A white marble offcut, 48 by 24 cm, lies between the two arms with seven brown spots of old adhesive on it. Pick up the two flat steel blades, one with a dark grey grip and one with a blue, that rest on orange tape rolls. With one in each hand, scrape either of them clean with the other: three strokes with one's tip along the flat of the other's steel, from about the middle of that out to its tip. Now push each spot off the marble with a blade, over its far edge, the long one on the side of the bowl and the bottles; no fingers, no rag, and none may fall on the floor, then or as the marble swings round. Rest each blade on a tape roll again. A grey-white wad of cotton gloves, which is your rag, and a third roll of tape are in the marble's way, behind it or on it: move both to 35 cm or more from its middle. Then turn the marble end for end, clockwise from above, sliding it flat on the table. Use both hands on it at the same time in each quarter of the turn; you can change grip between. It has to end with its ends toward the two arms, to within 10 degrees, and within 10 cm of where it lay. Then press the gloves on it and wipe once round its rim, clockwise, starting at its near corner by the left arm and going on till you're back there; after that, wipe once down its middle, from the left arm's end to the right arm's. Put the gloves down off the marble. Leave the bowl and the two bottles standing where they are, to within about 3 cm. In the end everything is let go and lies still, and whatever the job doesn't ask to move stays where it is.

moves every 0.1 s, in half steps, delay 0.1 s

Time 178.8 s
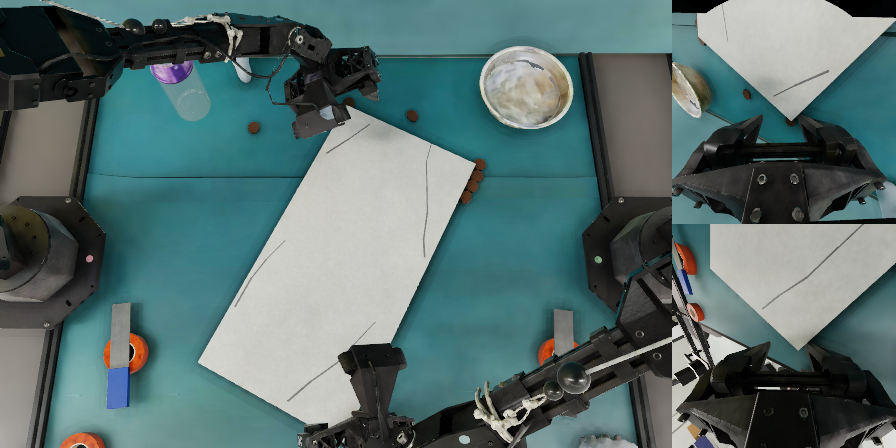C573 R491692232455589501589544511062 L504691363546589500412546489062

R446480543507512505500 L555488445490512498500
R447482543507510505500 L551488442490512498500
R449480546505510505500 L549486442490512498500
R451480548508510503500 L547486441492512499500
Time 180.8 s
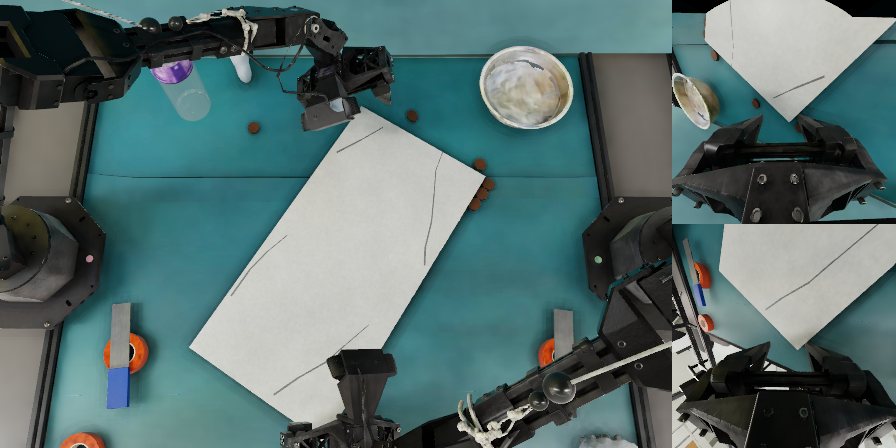C573 R486690234454589509589545507061 L508690360545589490411545493061

hold
hold
L498504500
L498508498
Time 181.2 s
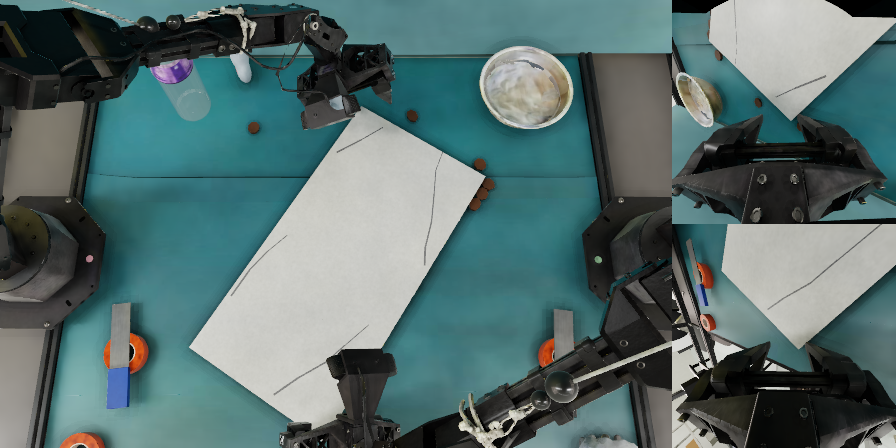C573 R485689234454588509589545507061 L508688360546588490411546493061

L500504500
hold
L498504500
L498504500
hold
L500504500
hold
hold
L500504500
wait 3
R517488519501492496500 L485490483498492502500
R532478536503486492500 L470478466497486506500
R543474553505480493500 L458470450497480508500
R549484564505478493500 L452474441497478508500
R553492564504476491500 L446484437495476507500
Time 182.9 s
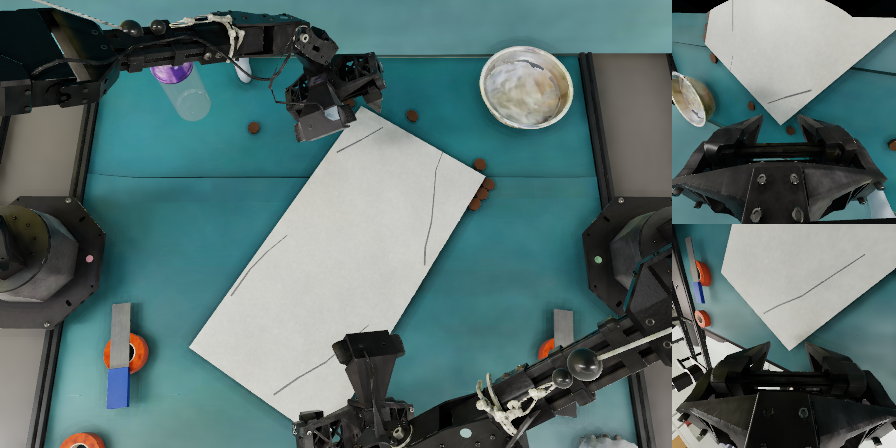C573 R492686240457590507589541517061 L503687354542590492410541483061

R537496545503486492500 L463490459497484506500
R539500546503486492500 L462490461497482506500
R548502551504480491500 L454492453497478508500
R556500561504476491500 L445490443497476508500
